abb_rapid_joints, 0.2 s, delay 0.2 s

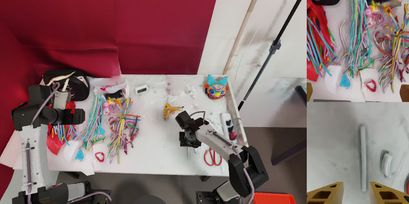R joints 30 90 61 -55 5 34, 254 -175 72, 12 -1 -99, -6 -100 0, 26. L joints 13 77 99 -84 7 10, 276 355 309, 49 -1 -87, 1 -100 2, 94. Camera -107 -26 981, 56 3 -83, 2 -100 -2
T_ROB_R: MoveAbsJ [30.3,90.3,60.9,-55.1,4.6,33.6], vmax, fine, tool0;
T_ROB_R: g_MoveTo 26.5;
T_ROB_L: MoveAbsJ [13.0,76.8,98.9,-83.6,7.2,10.3], vmax, fine, tool0;
T_ROB_L: g_MoveTo 94.0;

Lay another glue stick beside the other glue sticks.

T_ROB_R: MoveAbsJ [25.4,104.1,78.1,-58.5,4.9,34.1], vmax, fine, tool0;
T_ROB_R: g_MoveTo 21.8;
